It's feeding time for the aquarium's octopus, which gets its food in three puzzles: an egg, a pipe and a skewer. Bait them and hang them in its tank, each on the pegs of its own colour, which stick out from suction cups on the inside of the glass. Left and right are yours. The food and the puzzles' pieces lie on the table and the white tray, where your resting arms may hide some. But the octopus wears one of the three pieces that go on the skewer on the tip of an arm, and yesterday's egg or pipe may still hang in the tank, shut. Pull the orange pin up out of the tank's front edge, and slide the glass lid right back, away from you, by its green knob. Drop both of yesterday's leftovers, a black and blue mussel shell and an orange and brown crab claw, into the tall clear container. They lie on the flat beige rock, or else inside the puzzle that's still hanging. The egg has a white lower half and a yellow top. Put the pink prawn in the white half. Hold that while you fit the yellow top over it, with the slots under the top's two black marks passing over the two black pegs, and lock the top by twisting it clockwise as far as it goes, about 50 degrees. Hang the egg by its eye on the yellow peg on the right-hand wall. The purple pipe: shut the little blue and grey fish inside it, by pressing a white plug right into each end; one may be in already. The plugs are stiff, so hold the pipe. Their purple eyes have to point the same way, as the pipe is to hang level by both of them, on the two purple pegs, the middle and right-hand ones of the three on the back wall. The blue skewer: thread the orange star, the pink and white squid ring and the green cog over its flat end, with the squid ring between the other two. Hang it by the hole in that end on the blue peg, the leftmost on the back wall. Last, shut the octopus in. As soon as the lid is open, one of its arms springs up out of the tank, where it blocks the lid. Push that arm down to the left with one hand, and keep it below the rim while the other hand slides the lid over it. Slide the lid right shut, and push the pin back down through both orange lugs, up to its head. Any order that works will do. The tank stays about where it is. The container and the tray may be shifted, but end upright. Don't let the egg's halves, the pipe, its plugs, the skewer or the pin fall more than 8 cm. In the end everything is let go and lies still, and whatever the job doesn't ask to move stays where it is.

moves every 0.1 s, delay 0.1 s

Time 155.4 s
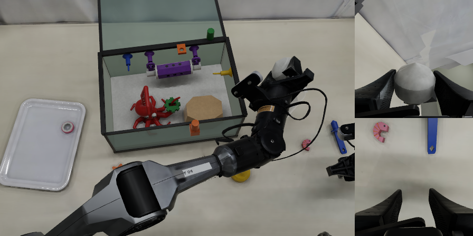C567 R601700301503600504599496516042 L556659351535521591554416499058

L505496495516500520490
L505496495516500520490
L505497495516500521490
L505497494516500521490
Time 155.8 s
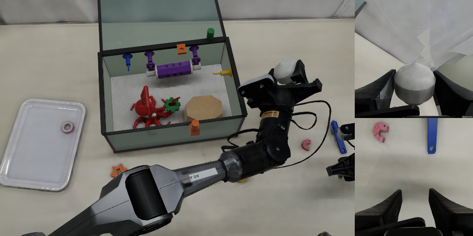C567 R601700301503600504599496516042 L558659350532515594571431487058

L506497494516500520490
L507498493515501520490
L507498493515501520490
L507499493515501520490
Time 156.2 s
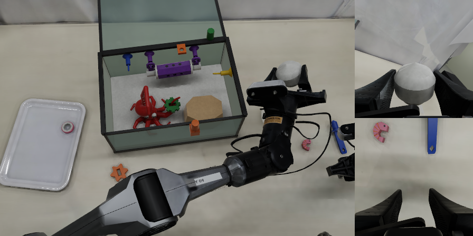C567 R601700301503600504599496516042 L559659350530508595584452477058

L507499493516501520490
L507499493515501520490
L508499493515501519490
L506498494511500513490
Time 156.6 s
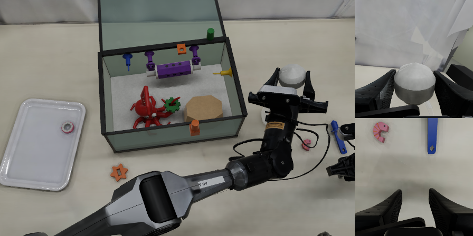C567 R601700301503600504599496516042 L561661349531502595592476470058

L506498493511500513490
L506498493512500514490
L505497494510500512490
L503497495507500507490
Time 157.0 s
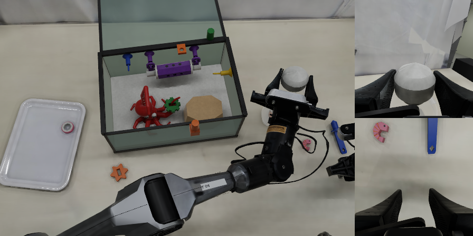C567 R601700301503600504599496516042 L563662348532498595594494468058

L502496496504500502490
L501495496503500500490
L501495496
L501495496
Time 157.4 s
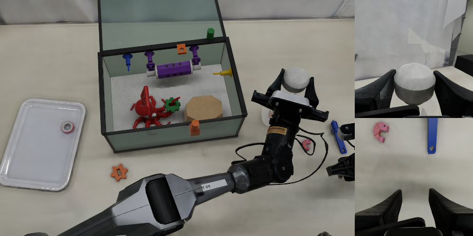C567 R601700301503600504599496516042 L563662347533497594594500467058

L501497497
L501498498
hold
hold
